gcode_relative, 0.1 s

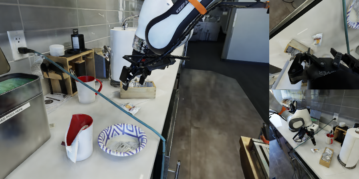R 573 -171 116, 26 -12 -96, 44 90 0, 88. Camera 348 464 397, 30 -87 -40, -94 -34 3

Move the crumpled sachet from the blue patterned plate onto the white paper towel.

G91 G1 X-0.1 Y0.3 Z0.2
